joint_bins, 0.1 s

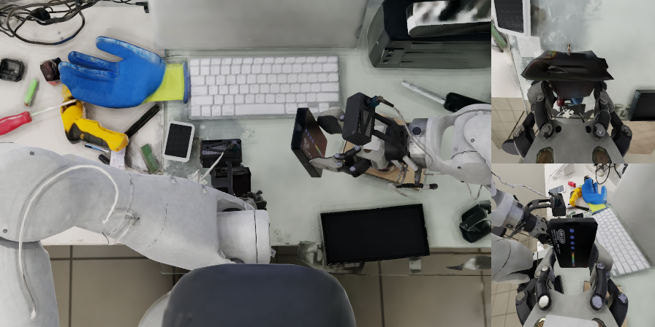R joints -145 26 131 -106 -3 -42 2, 390 -121 166, 10 91 -40, 96 -20 -21, 65. L joints -28 -85 35 -117 -119 47 39, 315 16 37, 35 2 -94, 6 -100 0, 74. Camera 179 -5 1166, 17 0 -98, 0 -100 0

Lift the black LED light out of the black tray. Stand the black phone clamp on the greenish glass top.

128 128 128 128 128 128 128 52 128 127 129 129 128 128 128 71
